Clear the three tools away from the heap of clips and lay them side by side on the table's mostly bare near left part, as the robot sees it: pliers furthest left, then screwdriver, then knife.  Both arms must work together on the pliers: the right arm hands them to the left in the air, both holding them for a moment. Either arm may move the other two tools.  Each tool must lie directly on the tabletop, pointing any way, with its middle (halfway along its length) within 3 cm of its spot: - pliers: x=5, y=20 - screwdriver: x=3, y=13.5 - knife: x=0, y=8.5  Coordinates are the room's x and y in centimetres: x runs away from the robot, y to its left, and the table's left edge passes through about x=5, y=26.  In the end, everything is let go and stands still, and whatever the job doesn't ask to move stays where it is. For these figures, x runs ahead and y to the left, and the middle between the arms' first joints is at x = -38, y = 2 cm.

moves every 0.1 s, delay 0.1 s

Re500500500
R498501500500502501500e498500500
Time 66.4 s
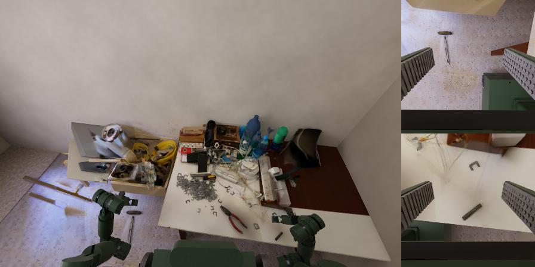C546 R618771341502594534600499497087e622760291 L400771363502596529600499498086e393756308

R496502501499505502500e497501500
R495503501499507503500e495501500
R493504501499509504500e493502498
R491505501499511505500e492502499
R489505501499513506500e491502498
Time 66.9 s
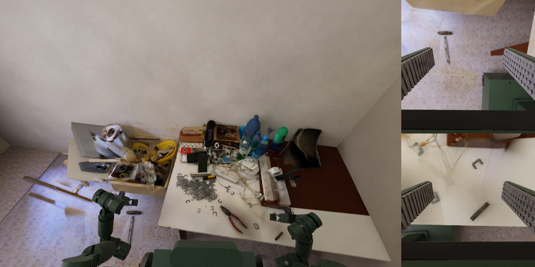C546 R614773342500595533598506482087e619761291 L400771363502596529600499498086e393756308

R488506501498515507500e490502499
R487507502497516507500e489502499
R485507501497517507500e488502499
R484507501497519508500e486502497
R484508501497520508500e485502497
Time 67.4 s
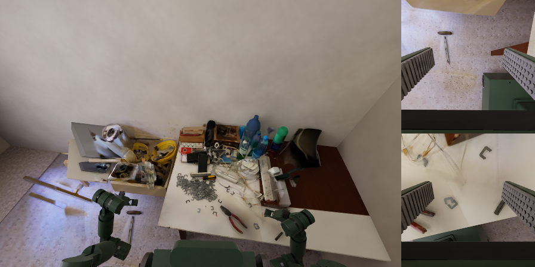C546 R607776343497596529585518450087e613762290 L400771363502596529600499498086e393756308

R483508501497521508500e485502496
R481508500496522508500e484502496
R481509500496522507500e484501496
R480508500496523507500e483501495
R480508499496523508500e483501496
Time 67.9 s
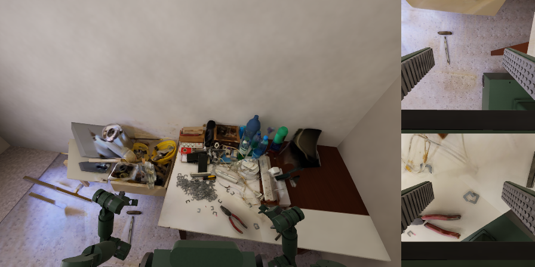C546 R596781343494597524552524418087e604762288 L400771363502596529600499498086e393756308

R480508500496523507500e483500495
R479508499495524507500e482500496
R479507499495524507500e483499496
R479506498496524506500e483499495
R479506498496523505500e483499494
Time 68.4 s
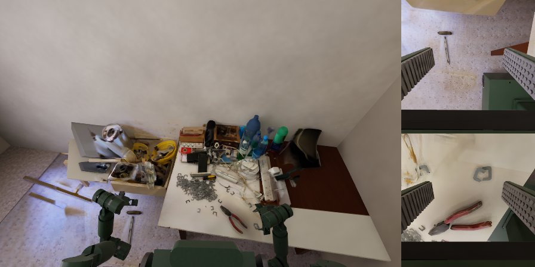C546 R585785343491598520505521402087e595762286 L400771363502596529600499498086e393756308

R480506498495523505500e483498495
R481505498496523505500e484498495
R481504498496521505500e485498494
R481504497496520505500e485497495
R482504498497520504500e486498494
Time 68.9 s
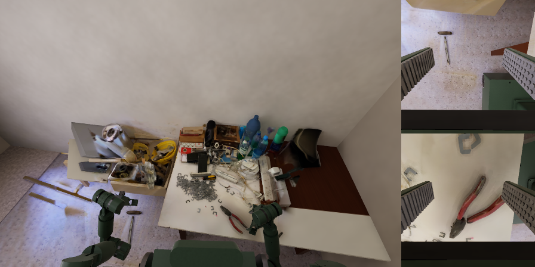C546 R574788343489598517462511408087e586761284 L400771363502596529600499498086e393756308

R484503497496519503500e487497495
R485502497496518503500e487497496
R485502498498516503500e489497495
R487502498498514502500e490498495
R489502498497513502500e491497497
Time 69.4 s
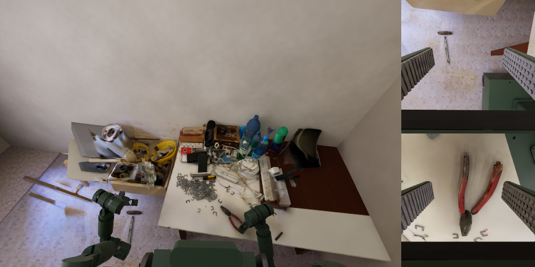C546 R566789342489598515433504426087e579760281 L400771363502596529600499498086e393756308

R490501498498511502500e492497498
R492500498499509501500e493498497
R493500499499508501500e495498498
R495501499499505501500e496499499
R498500499499503500500e498499500
